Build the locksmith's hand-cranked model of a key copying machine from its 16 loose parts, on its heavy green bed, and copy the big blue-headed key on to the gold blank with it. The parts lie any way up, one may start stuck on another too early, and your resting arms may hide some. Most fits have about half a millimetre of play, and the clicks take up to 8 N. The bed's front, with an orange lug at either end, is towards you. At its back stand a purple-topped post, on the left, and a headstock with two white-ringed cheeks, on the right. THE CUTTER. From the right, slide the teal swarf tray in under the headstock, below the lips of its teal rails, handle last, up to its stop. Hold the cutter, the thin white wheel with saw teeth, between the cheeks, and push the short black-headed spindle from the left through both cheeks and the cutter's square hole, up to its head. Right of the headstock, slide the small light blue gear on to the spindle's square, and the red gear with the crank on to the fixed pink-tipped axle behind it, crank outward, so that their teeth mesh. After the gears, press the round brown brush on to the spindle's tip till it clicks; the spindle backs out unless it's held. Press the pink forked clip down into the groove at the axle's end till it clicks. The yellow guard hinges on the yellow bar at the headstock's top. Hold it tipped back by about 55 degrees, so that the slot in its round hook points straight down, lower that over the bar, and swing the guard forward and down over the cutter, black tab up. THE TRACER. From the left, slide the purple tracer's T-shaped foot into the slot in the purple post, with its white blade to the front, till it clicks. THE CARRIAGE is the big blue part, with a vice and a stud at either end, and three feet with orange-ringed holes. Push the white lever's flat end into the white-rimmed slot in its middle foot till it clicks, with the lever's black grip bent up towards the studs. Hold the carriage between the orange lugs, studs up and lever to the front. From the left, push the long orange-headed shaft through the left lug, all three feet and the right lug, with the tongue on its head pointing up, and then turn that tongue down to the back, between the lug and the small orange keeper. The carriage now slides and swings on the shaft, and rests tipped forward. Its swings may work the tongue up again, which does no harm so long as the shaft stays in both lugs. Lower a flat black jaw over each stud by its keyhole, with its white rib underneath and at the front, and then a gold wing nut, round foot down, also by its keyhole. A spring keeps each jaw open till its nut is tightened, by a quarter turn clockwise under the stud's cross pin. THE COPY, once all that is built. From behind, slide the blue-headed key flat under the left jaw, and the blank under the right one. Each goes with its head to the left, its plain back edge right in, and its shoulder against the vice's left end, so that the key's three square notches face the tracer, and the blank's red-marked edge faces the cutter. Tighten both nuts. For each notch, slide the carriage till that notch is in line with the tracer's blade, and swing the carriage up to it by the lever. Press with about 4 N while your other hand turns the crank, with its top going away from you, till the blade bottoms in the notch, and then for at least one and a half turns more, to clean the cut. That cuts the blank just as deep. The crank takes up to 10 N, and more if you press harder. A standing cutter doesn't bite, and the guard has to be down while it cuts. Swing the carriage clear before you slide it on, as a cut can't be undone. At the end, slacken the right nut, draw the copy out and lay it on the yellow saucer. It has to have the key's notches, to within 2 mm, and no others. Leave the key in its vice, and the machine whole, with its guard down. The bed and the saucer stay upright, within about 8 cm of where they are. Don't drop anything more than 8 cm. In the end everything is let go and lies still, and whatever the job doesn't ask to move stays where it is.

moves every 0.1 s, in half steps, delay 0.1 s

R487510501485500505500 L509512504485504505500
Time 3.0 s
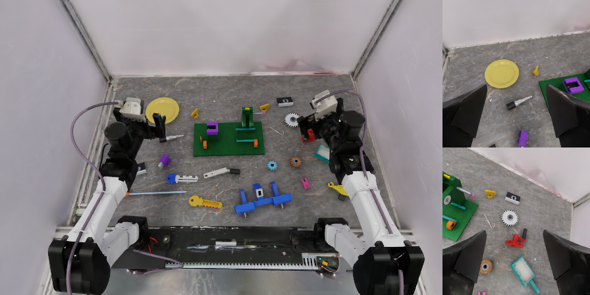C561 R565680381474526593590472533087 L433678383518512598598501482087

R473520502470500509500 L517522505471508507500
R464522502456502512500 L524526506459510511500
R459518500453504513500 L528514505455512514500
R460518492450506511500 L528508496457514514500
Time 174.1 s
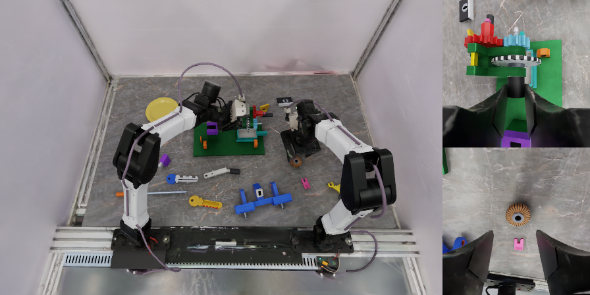C561 R560727365490597523597504526066 L508712392581557516504522403024

R503504512506506496500
R504504510506506496500
R505502509506506496500
R504502506503504497500
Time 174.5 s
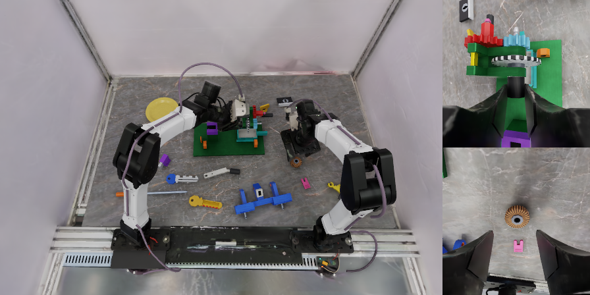C561 R561727366491597525597503525066 L508712392581557516504522403024

R502500505
R500498504
hold
hold
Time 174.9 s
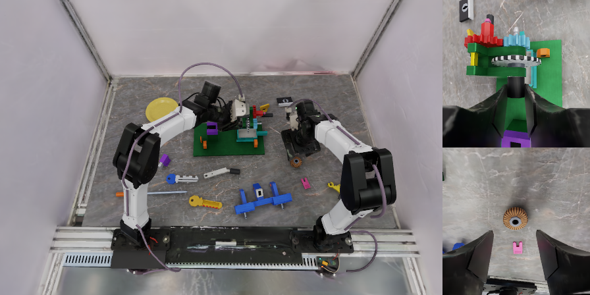C561 R561728367493596526597501523066 L508712392581557516504522403024

hold
R502516501
R504532502
R504542502502500501500
R505536498
R504528502
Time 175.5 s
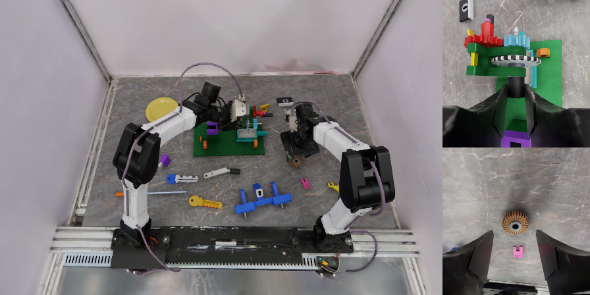C561 R561732367493596525597501523066 L508712392581557516504522403024

R502522505
R501524503
R503522497
R503520497
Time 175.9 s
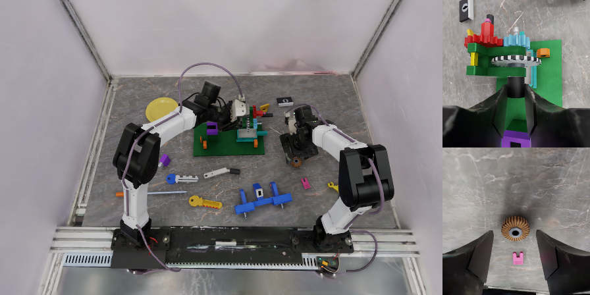C561 R561735367493596527597501523066 L508712392581557516504522403024

R503520497
R503522497
R502522494
R503514497
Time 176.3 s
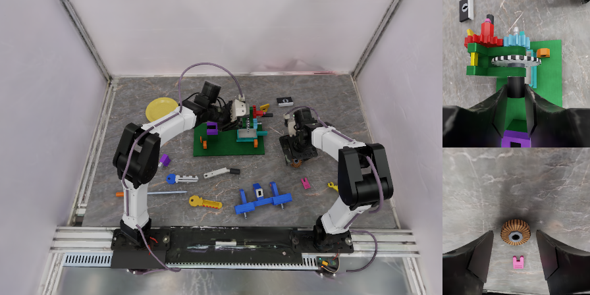C561 R561738366493596527597501523066 L508712392581557516504522403024

R503508497
R503504499
R503504497
R504504495
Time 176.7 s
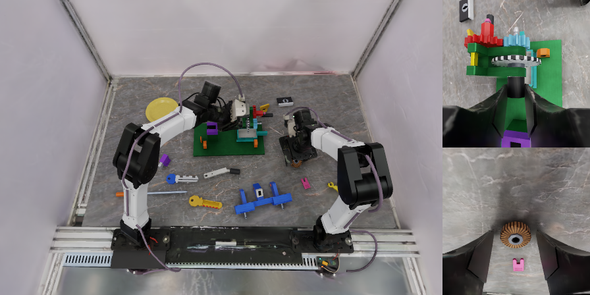C561 R561738367493596527597501523066 L508712392581557516504522403024

R504504495
R502504494
R503502497
hold
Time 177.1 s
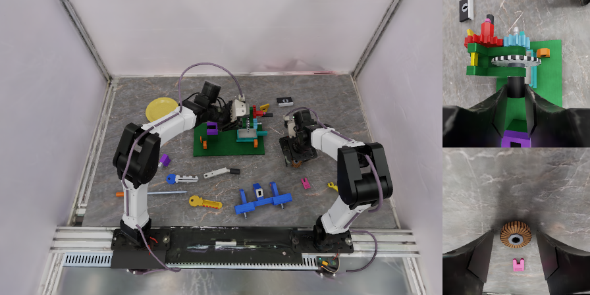C561 R561739366493596527597501523066 L508712392581557516504522403024

hold
R503502499498500499460
R503500499498500499460
R503500499498500499460
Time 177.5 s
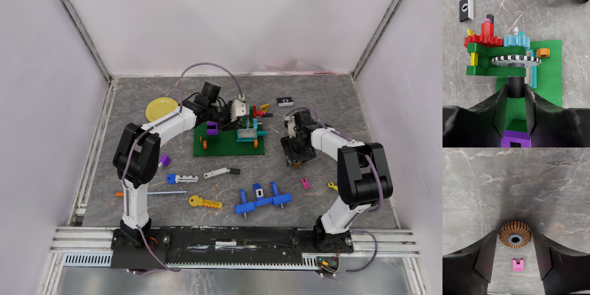C561 R561739366493596527597501523050 L508712392581557516504522403024

R500500500498498499460
R500500500498498499460
R500500500498500499460
R500500500
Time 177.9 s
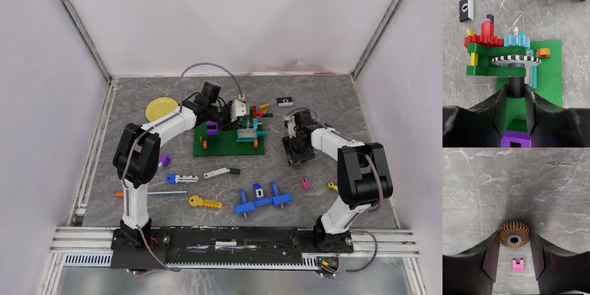C561 R561739366493596527597501523044 L508712392581557516504522403024

hold
hold
hold
hold
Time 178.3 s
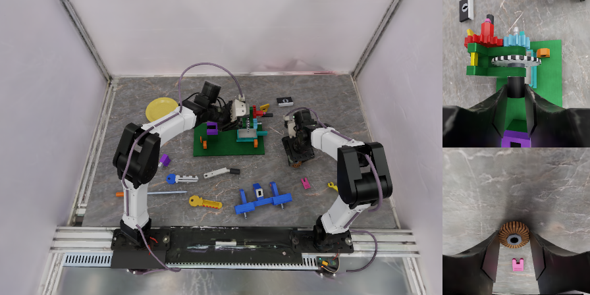C561 R561739366493596526597501523044 L508712392581557516504522403024

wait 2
R497476497
R492452494497498503490
R483436508502504512490
R476422527507512520490
R465436542512520533490
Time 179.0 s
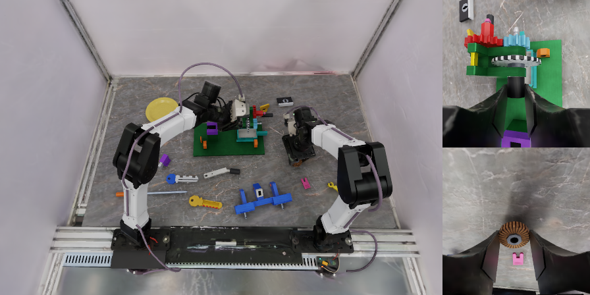C561 R561736367492597524597502523044 L508712392581557516504522403024

R456452548512526542490
R449466552514530549490
R445474559514530554490
R442476569513530556490
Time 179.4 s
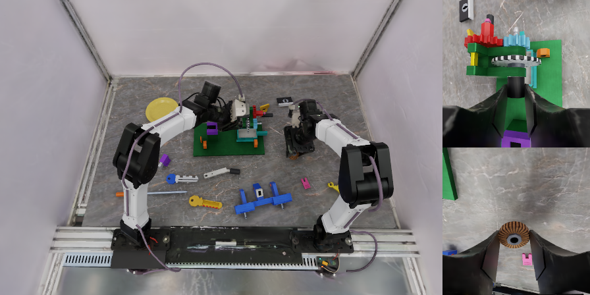C561 R557731371481594528598516513044 L508712392581557516504522403024

R442474575515528556490
R442466580514526558490
R444460581516526559490
R449452580515524561490
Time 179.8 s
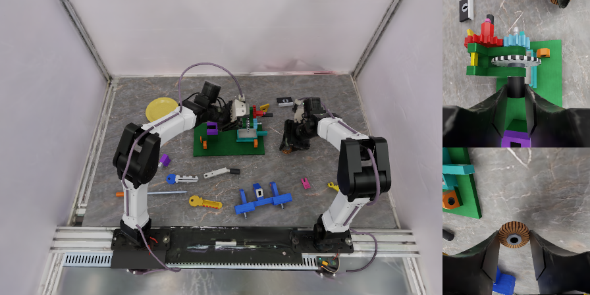C561 R552732379465588533593537500044 L508712392581557516504522403024

R452450577515522561490
R455444574513520562490
R458440573513516562490
R461434571512514564490
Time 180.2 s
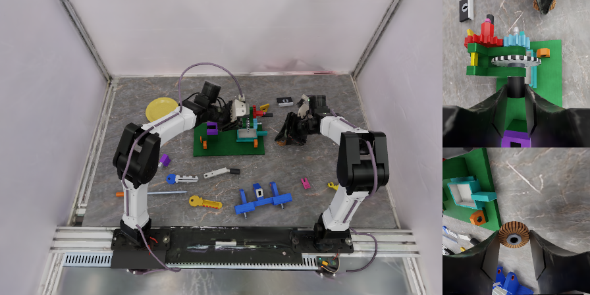C561 R547730387450577539580558489044 L508712392581557516504522403024

R461432566512512564490
R459430561511508566490
R459430556509504565490
R457428549509500567490
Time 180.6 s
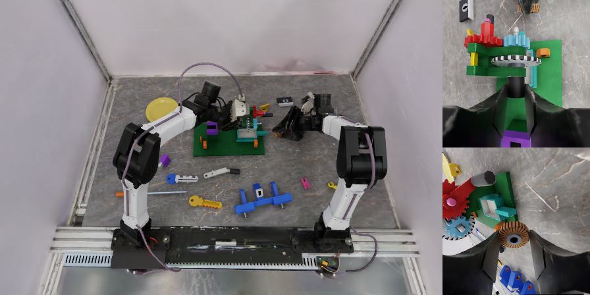C561 R544727394435562544562577483044 L508712392581557516504522403024

R460428542507498566490
R463426530505492565490
R467428521504488562490
R473430508502482562490
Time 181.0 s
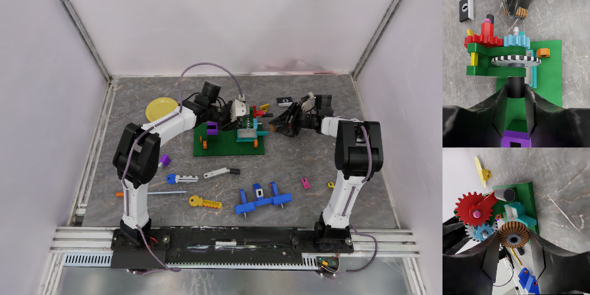C561 R540724399422544545538590479044 L508712392581557516504522403024

R476432501500478561490
R483436489497474558490
R488440477494470554490
R485446470496468544490
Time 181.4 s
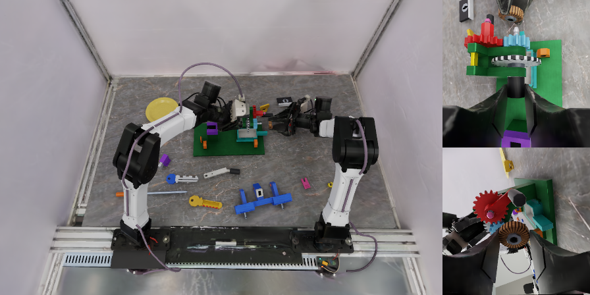C561 R537721400411525539515595474044 L508712392581557516504522403024

R481452468498470536490
R478458469499472528490
R475464472503478519490
R472472475503484512490
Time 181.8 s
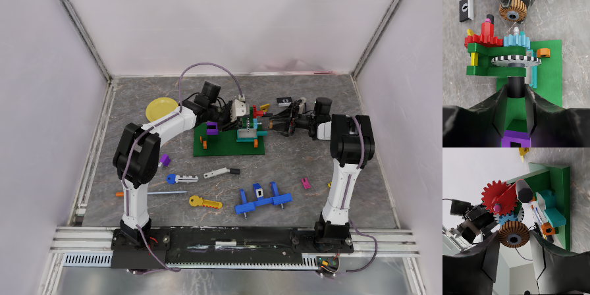C561 R536718399405511530502596471044 L508712392581557516504522403024

R472476479506488507490
R467480480505488504490
R469484480503490503490
R477488484503492503490
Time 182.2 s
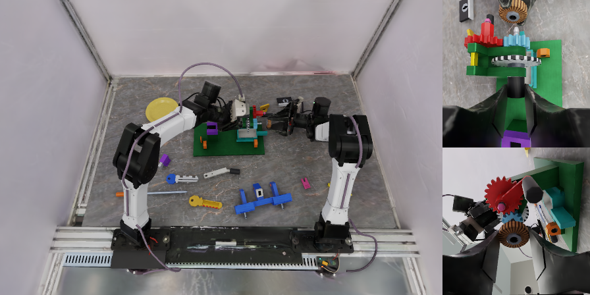C561 R534716398404509528500596471044 L508712392581557516504522403024

R483488484503492503490
R487490486503494503490
R487490486503494503490
R487492486501494503490
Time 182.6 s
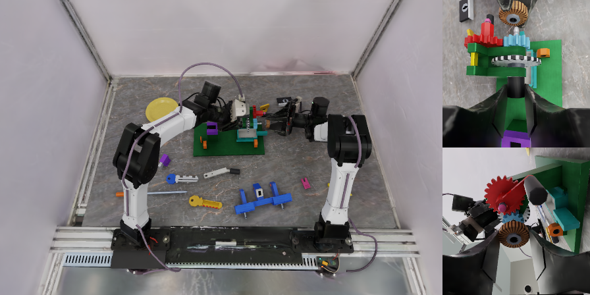C561 R533715398404508527500596472044 L508712392581557516504522403024

R488492486502494501490
R491492490502494501490
R497494492
R500494496
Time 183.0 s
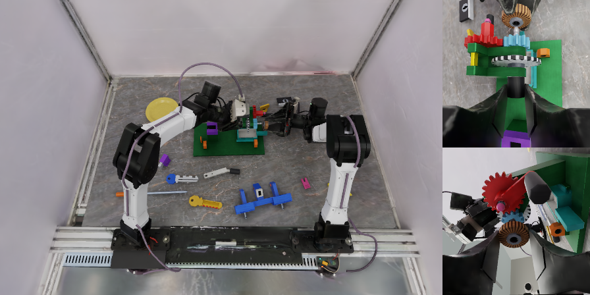C561 R531715396404507525500596471044 L508712392581557516504522403024

R501494498
R502494501
R502494501
R502494501
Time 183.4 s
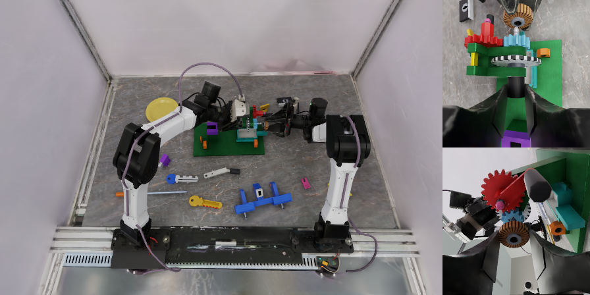C561 R531715396403507524499596471044 L508712392581557516504522403024

R501494503
R501496503
R501494503
R501494503
R501494503
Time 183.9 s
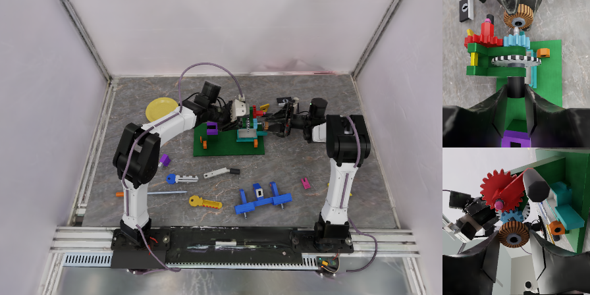C561 R531715396403507524500596471044 L508712392581557516504522403024

R501494503
R499492502504502502490
R499492502
R499494502
hold
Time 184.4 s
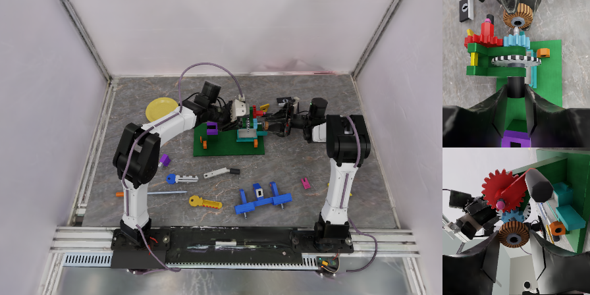C561 R531715396403506524500596473044 L508712392581557516504522403024

hold
hold
hold
hold
